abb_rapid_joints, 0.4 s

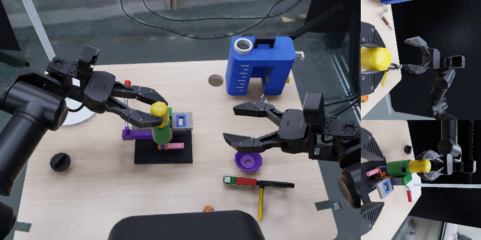R joints 3 -38 -7 -123 -27 34 56, 458 -141 186, 39 85 -34, 91 -42 0, 73. L joints -57 29 -50 -60 39 0 -87, 485 22 205, -28 -93 -26, -96 29 -1, 38. Camera 19 0 906, 54 -3 -84, -5 -100 0
T_ROB_R: MoveAbsJ [3.2,-38.0,-6.8,-122.5,-27.4,34.0,56.1], vmax, fine, tool0;
T_ROB_R: g_MoveTo 72.9;
T_ROB_L: MoveAbsJ [-56.9,29.2,-50.3,-60.2,38.5,-0.1,-86.7], vmax, fine, tool0;
T_ROB_L: g_MoveTo 37.8;

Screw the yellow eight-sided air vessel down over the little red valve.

T_ROB_R: g_MoveTo 74.4;
T_ROB_L: MoveAbsJ [-60.6,24.1,-51.3,-49.9,37.3,-4.3,-93.4], vmax, fine, tool0;
T_ROB_L: g_MoveTo 0.0;
